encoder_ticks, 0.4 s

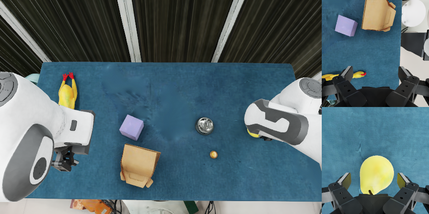R joints -7 16 -6 -136 3 153 27, 496 -366 65, 1 0 -100, -100 -3 -1, 85. L joints -1 -40 0 -153 0 113 45, 335 246 310, 0 1 -100, -100 2 0, 85. Camera 215 13 890, 38 2 -92, 4 -100 0
1965,2232,1983,499,2088,3786,2359,85,2039,1596,2047,312,2051,3332,2560,85

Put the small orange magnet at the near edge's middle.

1965,2071,2001,452,2145,3630,2281,85,2039,1596,2047,312,2051,3332,2560,85
